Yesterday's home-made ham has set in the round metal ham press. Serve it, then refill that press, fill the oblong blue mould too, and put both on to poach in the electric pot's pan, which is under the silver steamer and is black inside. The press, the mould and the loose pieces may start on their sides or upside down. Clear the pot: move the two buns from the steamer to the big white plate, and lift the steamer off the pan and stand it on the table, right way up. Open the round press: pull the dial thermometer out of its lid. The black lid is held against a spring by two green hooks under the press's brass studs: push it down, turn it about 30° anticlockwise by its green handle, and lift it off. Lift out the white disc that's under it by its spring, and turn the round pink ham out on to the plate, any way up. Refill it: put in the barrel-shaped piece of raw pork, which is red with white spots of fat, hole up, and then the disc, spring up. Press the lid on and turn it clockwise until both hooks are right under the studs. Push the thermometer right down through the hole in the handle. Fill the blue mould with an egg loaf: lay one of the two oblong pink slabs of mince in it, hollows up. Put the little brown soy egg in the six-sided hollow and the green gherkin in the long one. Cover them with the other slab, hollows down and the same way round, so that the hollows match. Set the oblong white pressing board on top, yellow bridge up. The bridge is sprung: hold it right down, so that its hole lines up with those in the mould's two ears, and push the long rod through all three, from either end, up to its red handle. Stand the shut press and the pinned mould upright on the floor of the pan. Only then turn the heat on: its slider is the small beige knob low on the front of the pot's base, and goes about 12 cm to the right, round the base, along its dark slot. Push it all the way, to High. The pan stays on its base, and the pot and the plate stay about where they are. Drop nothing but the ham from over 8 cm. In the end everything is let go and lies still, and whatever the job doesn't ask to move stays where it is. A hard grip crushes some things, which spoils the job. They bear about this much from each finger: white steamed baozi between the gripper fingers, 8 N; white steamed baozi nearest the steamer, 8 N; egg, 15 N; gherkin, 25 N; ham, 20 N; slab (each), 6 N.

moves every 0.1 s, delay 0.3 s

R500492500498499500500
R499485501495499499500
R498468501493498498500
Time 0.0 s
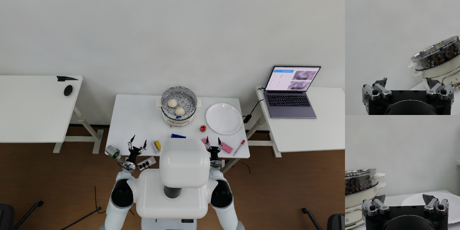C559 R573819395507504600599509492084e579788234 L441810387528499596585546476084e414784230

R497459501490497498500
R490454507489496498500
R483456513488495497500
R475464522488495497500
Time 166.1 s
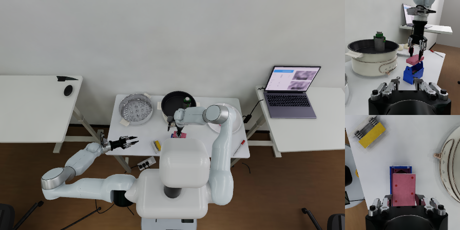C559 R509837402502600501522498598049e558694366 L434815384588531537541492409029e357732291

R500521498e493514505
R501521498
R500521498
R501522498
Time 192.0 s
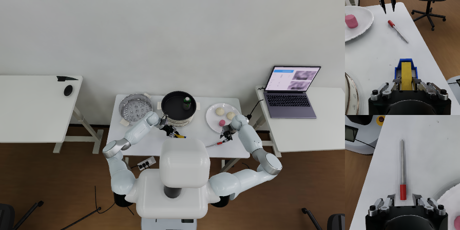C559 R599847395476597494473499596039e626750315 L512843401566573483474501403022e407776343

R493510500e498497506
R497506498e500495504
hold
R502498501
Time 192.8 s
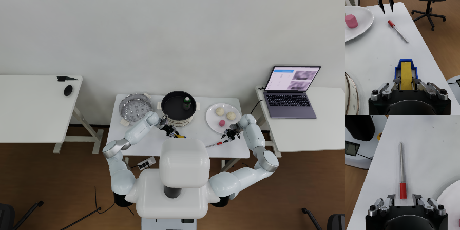C559 R600850395466594492475499597039e624751319 L512843401566573483474501403022e407776343

R498508499
R495516499
R491527496
R488533494
R490527493
R492519495
R496510498499501500461
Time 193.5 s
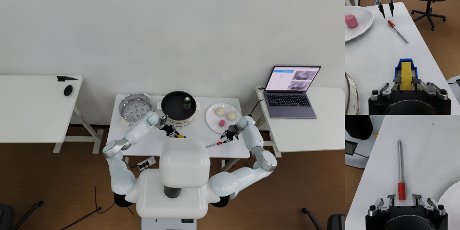C559 R598856396466594493475498597039e623752320 L512843401566573483474501403022e407776343

R497505498499500500461e500496503
R499503498500500500473e501494502
R501501499500500499484
R501501499500500499484
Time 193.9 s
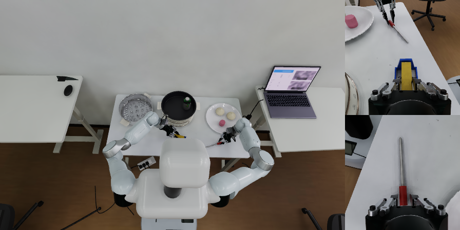C559 R595862395466594492475499597022e621755321 L512843401566573483474501403022e407776343

R500501499500500500484
hold
hold
hold
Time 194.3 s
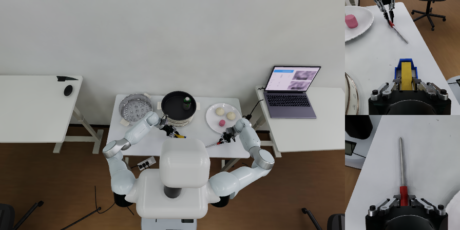C559 R595862395466594492476499597017e621754321 L512843401566573483474501403022e407776343

hold
R500494499 L500502500
R500487499 L500504500
R497473500500502500490 L500506500
R494461502501504500490 L500507500
R478466496502513501490 L500507500
R464476487501522502490 L500506500
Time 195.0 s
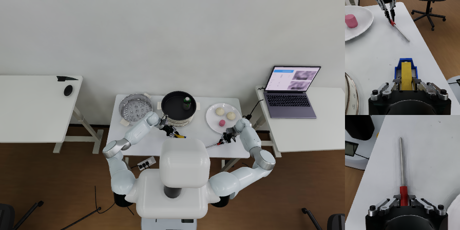C559 R595860393466594491476500597017e623752319 L511844401566573483474501403022e407777343

R457483476500524502490 L500504500
R457485475500524502490 L500503500
R462488481500517502490 L500503500
R468492487500511501490 L500503500
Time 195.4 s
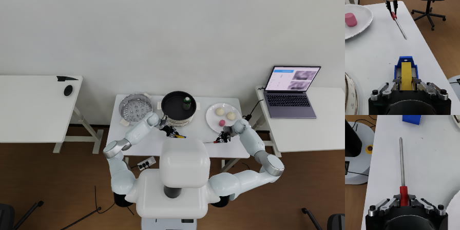C559 R581848390464593503506499600017e629746310 L511845401566573483474501403022e408777343

R478495497500505501490 L500503500
R485497500 L501502500
R494498503 L501502500
R496497503 L500502500e498497502
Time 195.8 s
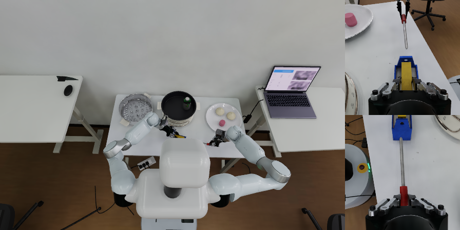C559 R569845386463593510524499597017e632744303 L511846401566573483474501403022e408777343

R498497503 L500502500e498497502
R498497503 L500502500
R499497503 L500502500
R499497503 L499502500
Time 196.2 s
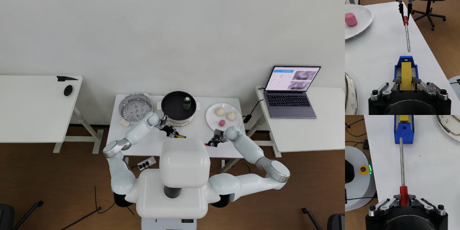C559 R566845385463592509524500597017e631744303 L512846401567573483474501403022e408777343

R499498502 L499502500
R499498502 L500502500
R499499502 L500502500
L499502500
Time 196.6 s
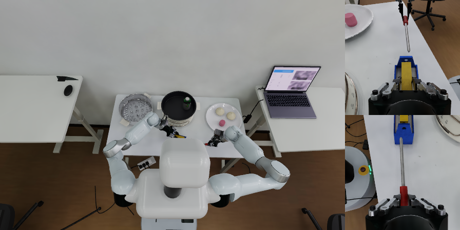C559 R566845386463592510524500597017e631744303 L512846401566573483474501403022e408776343

L500502500
L500502500
L499502500
R496500502500502500490 L499502500
R492500504500504500490 L500502500
R490499503 L500502500
R491500500 L499502500
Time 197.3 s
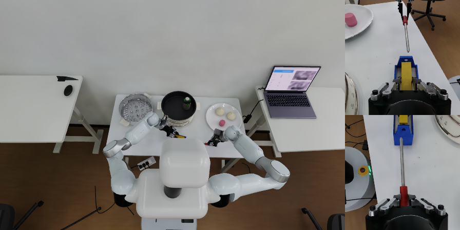C559 R566845386463592510525500597017e631744303 L512846401566573483474501403022e408776343

R490501501 L500502500
R488501502 L500502500
R486500502 L499502500
R487500502 L499502500
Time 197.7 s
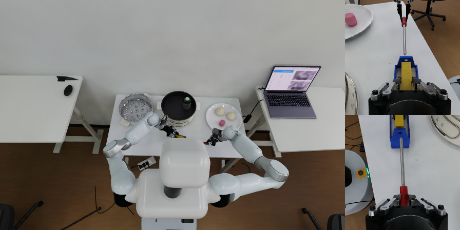C559 R563845388463592511528500596017e631746305 L512846401566573483474501403022e408776343

R491500502 L500502500
R496500501 L500502500
L499502500
L499502500
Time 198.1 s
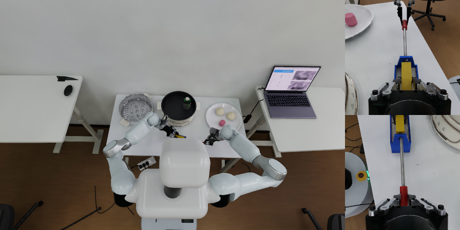C559 R559845388463592511528500596017e630747306 L512846401566573483474501403022e408776343

L500502500
L500502500
L499502500
L499502500
L500502500
L500502500
L499502500
L499502500
L500502500
R494500502 L500502500
R487500503 L499502500
R477499505 L499502500
R470499507 L500502500
R467499508 L500502500
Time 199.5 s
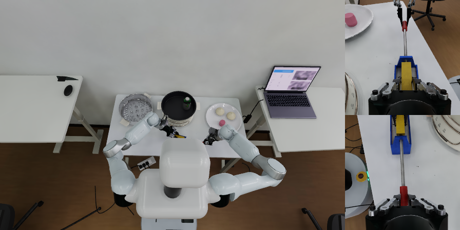C559 R557845389463592511528500596017e629748308 L512846401566573483474501403022e408776343

R466499507 L499502500
R466499507 L499502500
R466499507 L500502500
R472499506 L500502500
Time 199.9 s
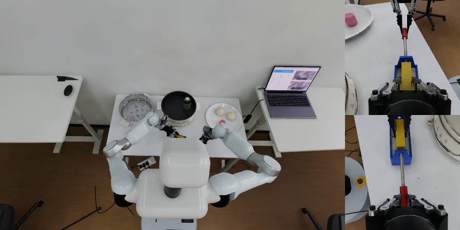C559 R547845392464593511528500596017e626752313 L512846401566573483474501403022e408776343

R477500505e493491520 L499502500
R483500504 L499502500
R487498504 L499502500
R487499504 L499502500
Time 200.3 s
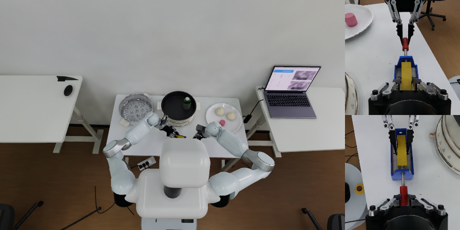C559 R535845394463592511528499596017e621755320 L512846401566573483474501403022e408776343

R487499504 L500502500
R492499503 L500502500
R497499502 L499502500
R498499501 L499502500
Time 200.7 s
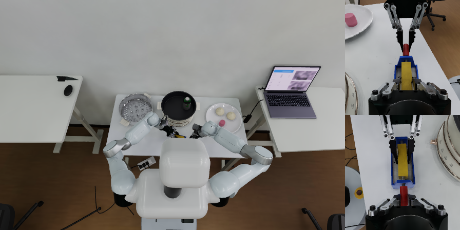C559 R529845396463592511528499596017e620750327 L512846401566573483474501403022e408776344

R498499501 L500502500
R498499501 L500502500
R498499501 L499502500
L499502500
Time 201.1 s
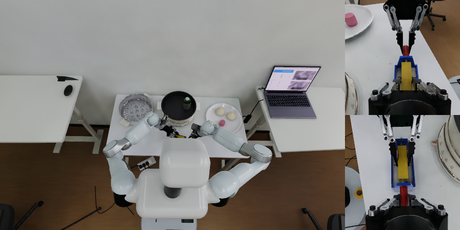C559 R528845396464592511528500596017e619749329 L512846401566573483474501403022e408776344

L500502500
L500502500
L500502499
L500502499
L499502500
L499502500
R498499500501500500520 L500502499
R498499500501500500520 L500502499
R499499499500499500516 L500502499
R500501498499499500505 L500502499
L500502499
R502501499 L500502499
L500502499
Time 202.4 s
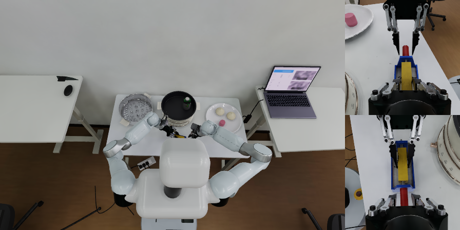C559 R527844396463592512527499596035e619748329 L512846401566573483474501403022e408776344

L500502499
L499502499
L500502499
L500502499
L500502499
L500502499
L500502499
L500502500
R501492500 L500502499
R503483499 L500502499
R508468499 L500493499
R514458500 L500485499
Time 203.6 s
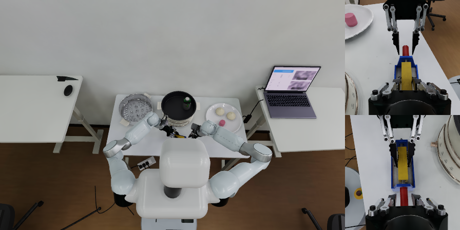C559 R528844396463592511527499596035e619747329 L512846401566573483474501403022e408776344

R534455498 L500466500500498500490
R551458492 L502446503501496499490
R558464490 L507427508503492497490
R555468489e521477454 L508421508503489497490
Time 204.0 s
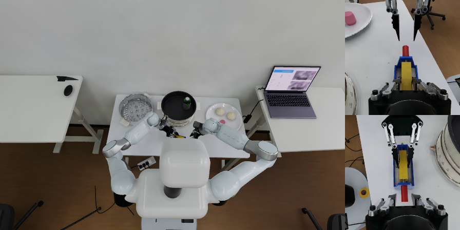C559 R531832394463592510526501597035e623736327 L510844400565574482475499403022e406775343

R540477493e514483466 L507421505503488497490
R528484497 L507421504503488497490
R512492498 L506421503503488497490
R504498500 L505421504503488497490
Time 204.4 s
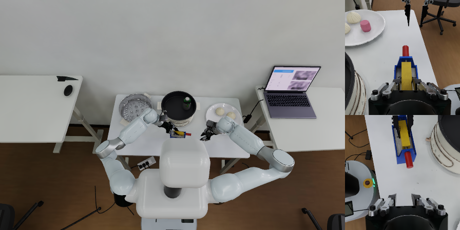C559 R553818388463592510527500596035e632727312 L510819401566575494493498400022e396767343

L497427513504485501490e466377520
L495429521504483502490e481382512
L493442540503482502490e498412509
L492456557504483501490
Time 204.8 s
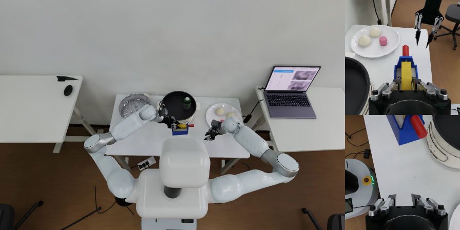C559 R556816388463592511527499596035e633725307 L512792403569572507512498401022e388745346

Re500493502 L492477565503484500490
Re500493502 L493486565502485499490e519485515
R500498501 L494489567502486499490e522488517
L494487569503486499490
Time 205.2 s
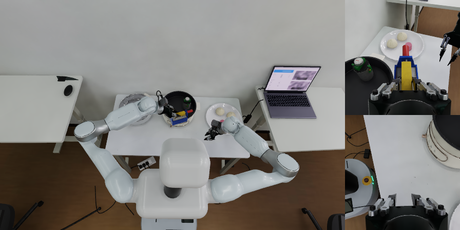C559 R556816388463592511527499596035e633725307 L509779419563574523534500406022e387719351

R500502498 L494486569502485498490
L494488568501485498490
L495497566502484498490
L494506564502482498490
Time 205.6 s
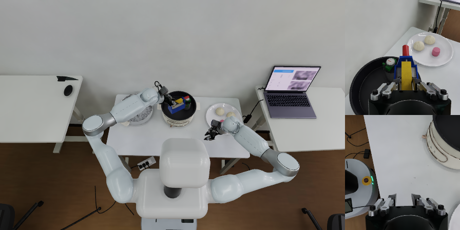C559 R556816388463592511527499596035e633724308 L506779445556575536553501415022e397717358

Re499493502 L497527545501482498490e527513513
Re499492502 L500540529502483498490e521518509
R501498502 L502551512501487499490
R500498501 L503553505501488499490
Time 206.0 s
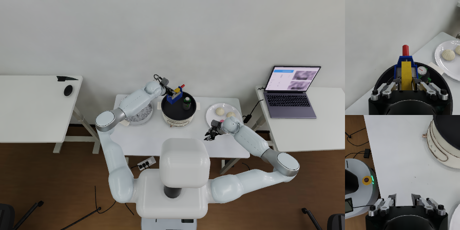C559 R556816387463592511527499596035e633723308 L503784469546574549572501430022e409721365

R500500500 L505542504501492498490
L507532503501497497490
L504526505
L502528505e511510502
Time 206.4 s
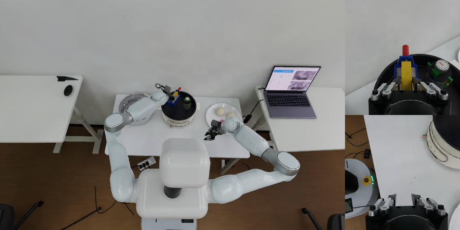C559 R556816388463592511527499596035e633722308 L502808474535574557584502446022e415731367

L503516504e509503502
Re499493502 L504501505
Re499492502 L502497503500500500518
R501499501 L502496501500500500518
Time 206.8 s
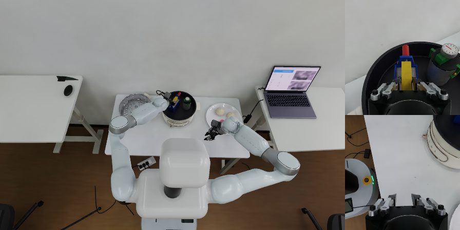C559 R556816388463592511527499596035e633721308 L503822474535573558585501447022e419738367

L502496500500500499516
L502496501500500499505
L502496501
L502496501
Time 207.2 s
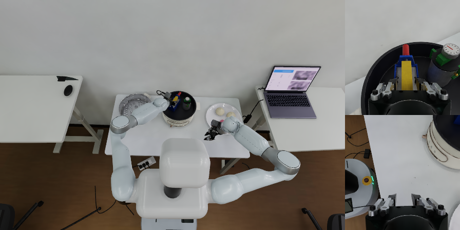C559 R556816388463592511527499596035e632720309 L503823475535573558585502447039e420738367

L502497501
hold
hold
hold
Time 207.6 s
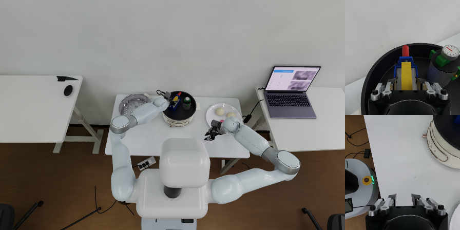C559 R556816388463592511527499596035e632720309 L503822475535573558585501447040e420738367

hold
R491504504502505501464 L498492497
R483508509504511503464 L497485494
R468517509505518505476 L493471490
R458524513507524505500 L492463485
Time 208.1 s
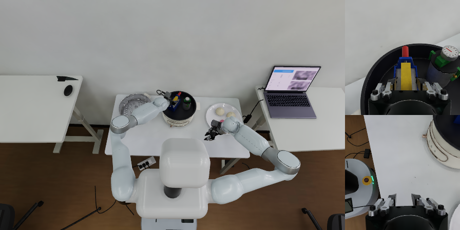C559 R555816390464592515531497595024e632720309 L503821475535573558585501447040e419736367

R450528509507524506500 L477470476
R447530508507524506500 L464483466
R445531508507525507500e475532546 L451497459
R441532508507525507500e465541553 L452500457e448486466
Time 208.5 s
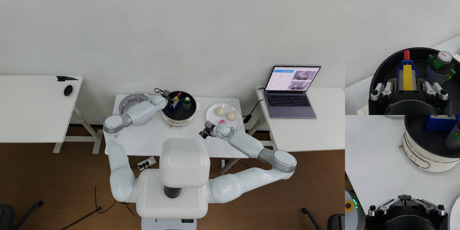C559 R544821399465587536557489581000e631725313 L499810470535573559585501448040e410732364

R441533507507524506500 L452501457e452487463
R438532507507523507500 L452501457
R439532508507524507500 L452501457
R437531509508524507500 L452501457
